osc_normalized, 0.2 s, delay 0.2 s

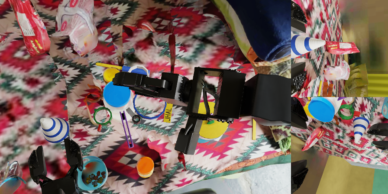R 411 2 289, 46 78 -42, 0 48 88, 63. L 349 227 131, 98 10 -18, 8 -99 -9, 61. Camera 158 6 865, 34 -8 -94, -23 -97 0

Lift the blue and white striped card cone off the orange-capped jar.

[-0.021, -0.006, 0.020, 0.050, -0.030, -0.007, -0.55, 0.009, 0.011, -0.011, -0.028, 0.017, 0.015, -0.51]
